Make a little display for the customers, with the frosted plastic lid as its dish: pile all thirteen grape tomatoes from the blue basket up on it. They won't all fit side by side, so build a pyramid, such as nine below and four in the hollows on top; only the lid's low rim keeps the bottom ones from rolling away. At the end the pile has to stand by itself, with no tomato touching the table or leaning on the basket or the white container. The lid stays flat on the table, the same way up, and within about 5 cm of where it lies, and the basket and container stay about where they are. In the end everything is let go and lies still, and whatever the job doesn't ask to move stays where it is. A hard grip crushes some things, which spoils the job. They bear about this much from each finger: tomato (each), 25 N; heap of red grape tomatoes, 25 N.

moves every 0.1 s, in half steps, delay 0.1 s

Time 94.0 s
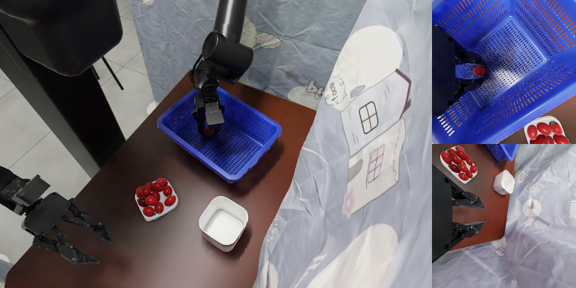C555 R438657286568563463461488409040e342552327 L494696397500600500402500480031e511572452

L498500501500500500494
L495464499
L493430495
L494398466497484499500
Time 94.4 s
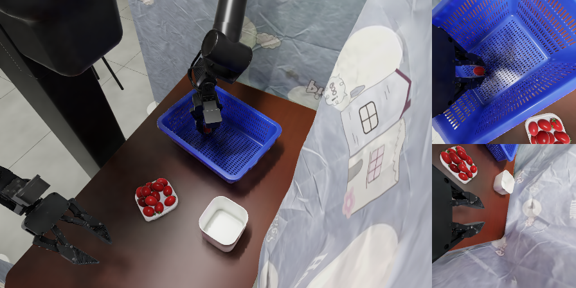C555 R438657286568563463461488409040e342552327 L492692398499600501402499480027e511572452

L491384448498470497506
L470396420497460499500e476522502
L454414404498456501500e464544482
L437440386497450502500
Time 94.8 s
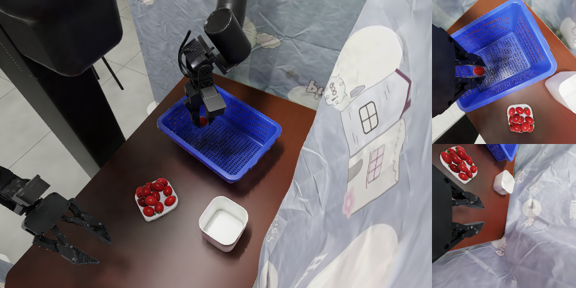C555 R438657286568563463461488409040e342552327 L489671387501600501409502458027e509572454

L429458381497448502500
L425478377498448504500
L423490374498448504500
L424506373498448504500
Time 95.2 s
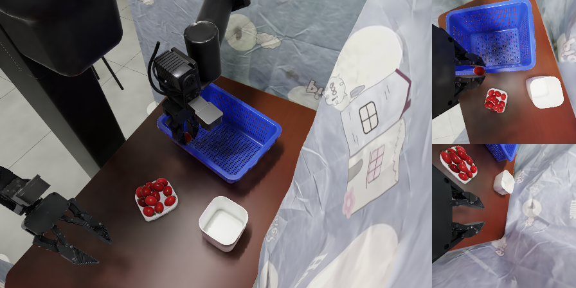C555 R438657286568563463461488409040e342552327 L477664361502600501435502424027e498585440

L423516374498450504500
L432538389499460503500e463526388
L446550398499468498500
L467556434502476499500
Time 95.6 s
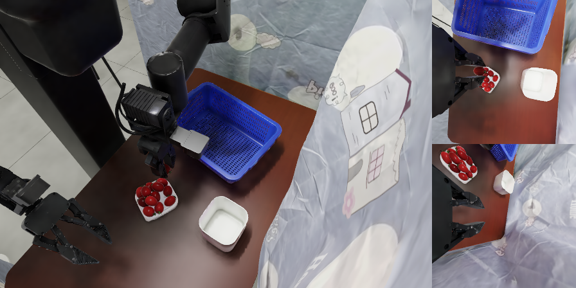C555 R438657286568563463461488409040e342552327 L465671338501600500463500407027e488592422

L468554465501486502500
L488534491500494500500
L493512500
hold
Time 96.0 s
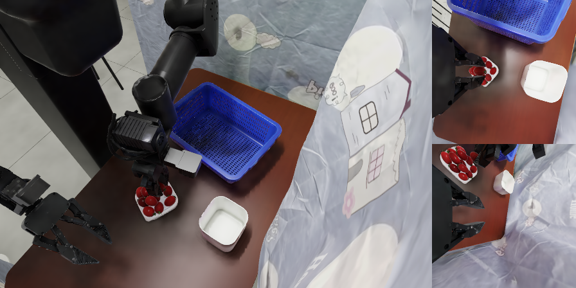C555 R438657286568563463461488409040e342552327 L462678334500600500468500405027e483594415

hold
hold
L495532503
L490564506
L490566510
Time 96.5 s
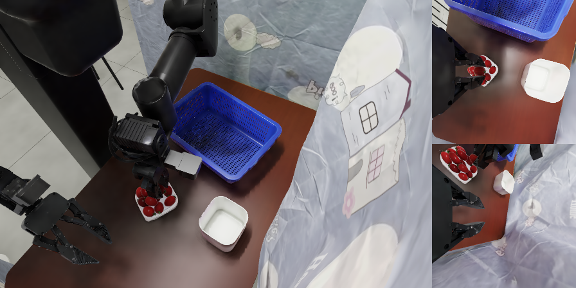C555 R438657286568563463461488409040e342552327 L461684334500600499469499405027e482594414

L494552506
L497528499
L498512501
L497502499500500500514
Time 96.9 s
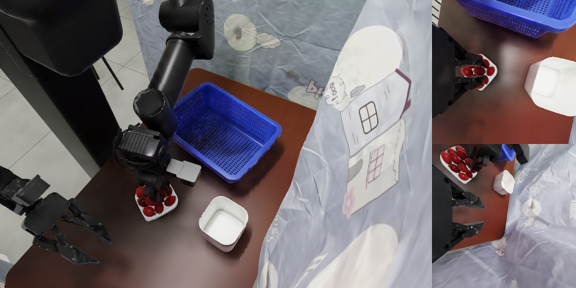C555 R438657286568563463461488409040e342552327 L460691334500600500469500405027e480594412

L498500501503500501507
L497466499501500502505e516496504
L499434498e524496514
L498408497498500497525
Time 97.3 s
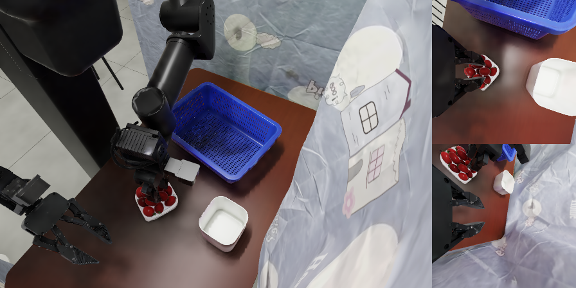C555 R438657286568563463461488409040e342552327 L459684335499600501469501405035e481594413

L489400502499500498525
L476426502498502501519
L473458506498500501507
L485484506
